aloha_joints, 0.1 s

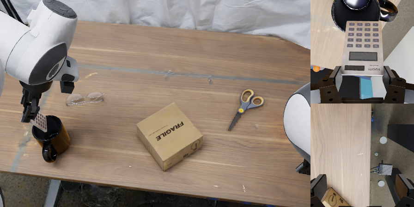R joints -1 -41 -1 -154 0 113 44, 328 -256 302, 1 1 -100, -100 1 -1, 85. L joints 11 -8 -2 -138 33 116 13, 408 415 232, -22 46 -86, -92 -38 3, 52. Camera 23 24 878, 56 6 -82, 11 -99 0
[0.192, -0.145, -0.040, -2.413, 0.570, 2.033, 0.233, 0.61, -0.016, -0.724, -0.012, -2.689, 0.008, 1.972, 0.768, 1.00]

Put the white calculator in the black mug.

[0.191, -0.111, -0.042, -2.402, 0.583, 2.076, 0.208, 0.13, -0.016, -0.724, -0.012, -2.689, 0.008, 1.972, 0.768, 1.00]
